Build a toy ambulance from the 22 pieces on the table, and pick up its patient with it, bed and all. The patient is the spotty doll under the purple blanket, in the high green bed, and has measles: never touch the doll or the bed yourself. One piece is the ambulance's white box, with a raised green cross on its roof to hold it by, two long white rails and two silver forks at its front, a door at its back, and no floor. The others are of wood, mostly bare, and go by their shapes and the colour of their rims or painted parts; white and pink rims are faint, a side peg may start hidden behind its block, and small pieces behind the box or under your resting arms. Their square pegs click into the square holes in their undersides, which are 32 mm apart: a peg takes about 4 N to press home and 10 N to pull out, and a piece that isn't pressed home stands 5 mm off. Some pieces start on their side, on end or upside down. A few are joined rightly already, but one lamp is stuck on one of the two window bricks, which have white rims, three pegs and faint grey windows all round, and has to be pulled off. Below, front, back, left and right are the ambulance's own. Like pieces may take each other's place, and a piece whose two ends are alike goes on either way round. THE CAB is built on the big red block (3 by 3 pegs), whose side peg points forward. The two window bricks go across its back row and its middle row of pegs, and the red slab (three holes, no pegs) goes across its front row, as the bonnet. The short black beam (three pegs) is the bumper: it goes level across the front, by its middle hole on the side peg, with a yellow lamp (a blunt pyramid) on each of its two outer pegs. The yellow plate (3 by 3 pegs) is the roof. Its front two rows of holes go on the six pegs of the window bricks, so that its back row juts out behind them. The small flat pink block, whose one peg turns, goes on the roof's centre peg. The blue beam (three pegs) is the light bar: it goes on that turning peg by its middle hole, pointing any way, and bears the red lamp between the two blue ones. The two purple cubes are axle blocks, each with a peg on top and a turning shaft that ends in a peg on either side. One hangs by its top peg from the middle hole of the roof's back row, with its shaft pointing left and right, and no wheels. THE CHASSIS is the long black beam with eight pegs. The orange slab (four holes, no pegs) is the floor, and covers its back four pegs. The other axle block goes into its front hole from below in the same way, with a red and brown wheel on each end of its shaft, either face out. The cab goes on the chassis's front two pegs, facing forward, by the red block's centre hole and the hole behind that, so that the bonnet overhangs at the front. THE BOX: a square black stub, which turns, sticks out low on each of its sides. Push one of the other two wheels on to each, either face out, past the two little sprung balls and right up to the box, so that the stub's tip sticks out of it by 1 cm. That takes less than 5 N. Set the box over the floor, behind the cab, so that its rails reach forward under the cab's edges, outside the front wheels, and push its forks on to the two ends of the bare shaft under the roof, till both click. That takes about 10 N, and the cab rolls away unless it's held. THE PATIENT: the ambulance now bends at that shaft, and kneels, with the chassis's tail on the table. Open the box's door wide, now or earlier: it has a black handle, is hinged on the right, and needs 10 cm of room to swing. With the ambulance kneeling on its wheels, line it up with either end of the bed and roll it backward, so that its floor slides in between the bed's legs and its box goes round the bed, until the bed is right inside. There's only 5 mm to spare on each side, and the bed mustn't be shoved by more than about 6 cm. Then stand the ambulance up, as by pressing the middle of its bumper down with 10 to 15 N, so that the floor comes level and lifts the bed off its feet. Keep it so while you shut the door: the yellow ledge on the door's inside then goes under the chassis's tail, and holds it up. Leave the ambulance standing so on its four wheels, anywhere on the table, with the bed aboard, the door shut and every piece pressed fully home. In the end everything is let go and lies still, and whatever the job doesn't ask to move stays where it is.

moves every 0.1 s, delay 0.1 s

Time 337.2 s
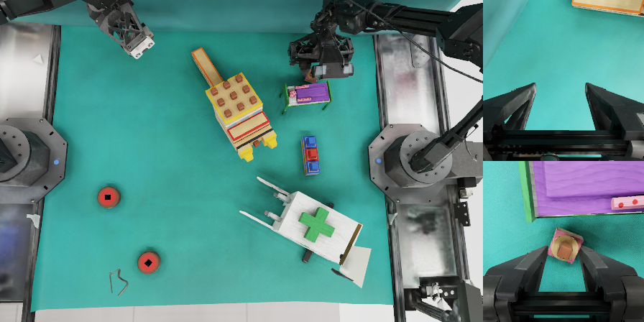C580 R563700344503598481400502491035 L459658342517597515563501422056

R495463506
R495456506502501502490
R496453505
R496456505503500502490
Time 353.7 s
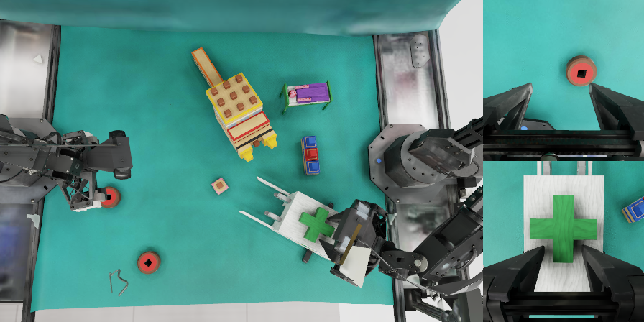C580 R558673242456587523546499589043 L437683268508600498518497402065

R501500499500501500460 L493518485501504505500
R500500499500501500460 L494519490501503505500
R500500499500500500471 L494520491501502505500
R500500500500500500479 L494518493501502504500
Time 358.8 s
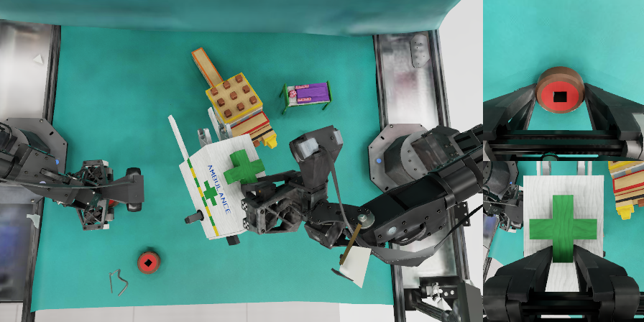C580 R515638263440572534580548536022 L434704262501600500509500400050

R500496503
R500496503 L505486498501500499490
R500496503 L509473497501500497490
R500495503 L519467497506499494490
R500495502 L525468500511499491490
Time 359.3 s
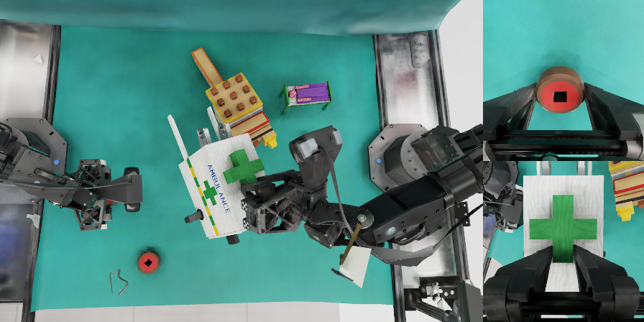C580 R514638263440572535579548538022 L435699262502600504510504401050

R500495501 L531472499514500488490
R500497502 L535473498515500486490
R501498501 L538472496515499483490
L539471494514499481490
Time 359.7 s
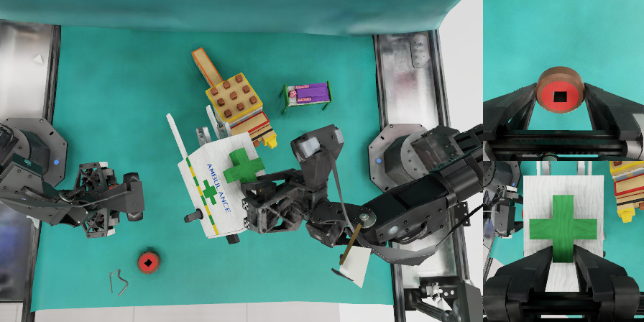C580 R515637263439571535578549538022 L445690262516596522515520403050

L538469491511499480490
L538467488509499479490
L527476491506499486490
L526475489504499485490
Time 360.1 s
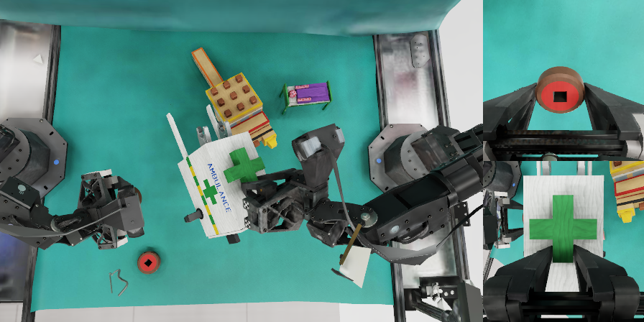C580 R515637263439571535578549538022 L455681259535588533521527406050

L528471488504498482490
L524475488503499485490
L523473486502500484490
L525469483502499482490
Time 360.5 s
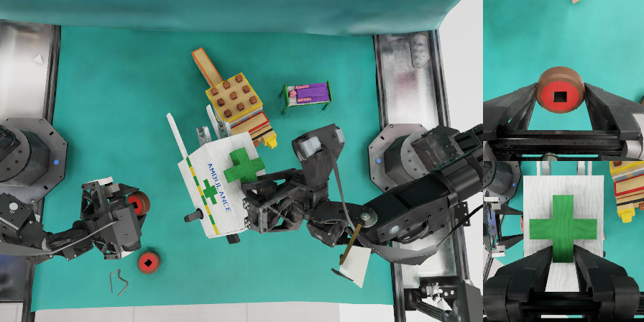C580 R515637263439571535578549538022 L462674257548579538528526408050

L521473486501500485490
L521471483500501484490
L523467482499500481490
L519471483499500484490
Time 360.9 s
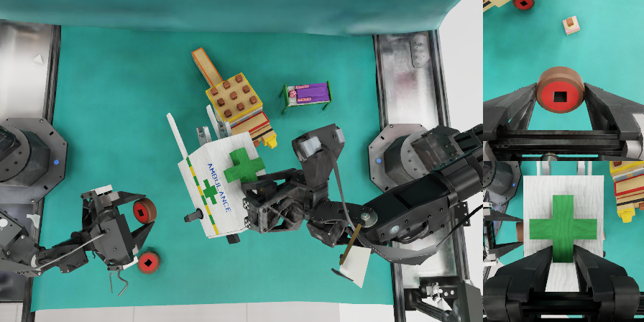C580 R515637263439571535578549538022 L467667252560570539533522408050

L517471482499500484490
L517469482498500484490
L516471483498500485490
L518477488498500487490
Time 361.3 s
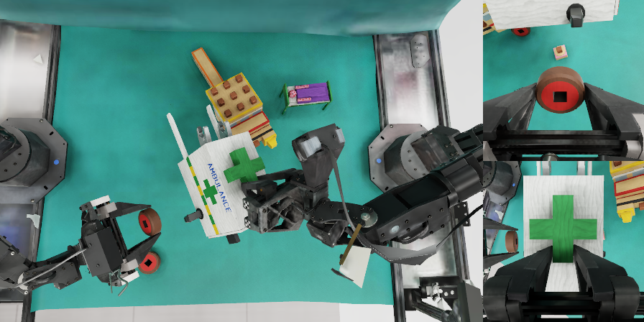C580 R515637263439571535578549537022 L472658246572558538537514408050

L520482491498500489490
L520485494497500490490
L519486495497500491490
L515488498498500493490
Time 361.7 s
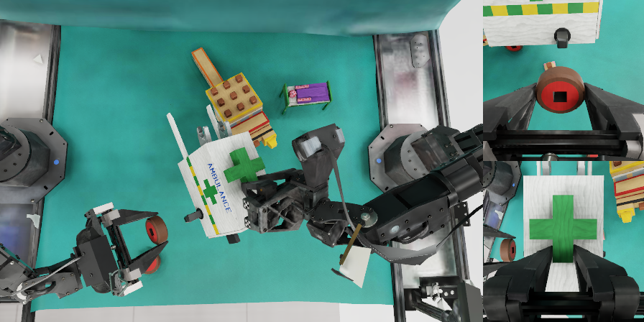C580 R515637263439571535578549537022 L476655244578552536537508408050

L513492501499500496490
L512495503499499497490
L511495503499499497490
L508496504500499498490
